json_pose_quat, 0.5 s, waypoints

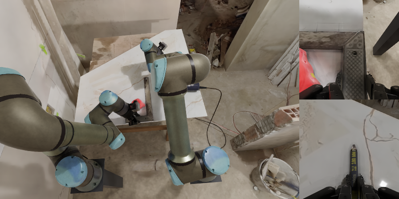R 754 -191 24, 33 -46 -82, -81 -59 1, 12. L 297 32 27, 1 -39 -92, -100 -2 0, 40. Camera -100 -31 961, 49 -2 -87, -7 -100 -2
{"right": {"position": [0.754, -0.191, 0.024], "rotation": [0.138, 0.852, -0.431, 0.263], "gripper": 0.012}, "left": {"position": [0.297, 0.032, 0.027], "rotation": [0.140, 0.701, -0.684, 0.144], "gripper": 0.040}}

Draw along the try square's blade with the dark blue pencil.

{"right": {"position": [0.755, -0.192, 0.069], "rotation": [0.138, 0.850, -0.435, 0.264], "gripper": 0.000}, "left": {"gripper": 0.000}}
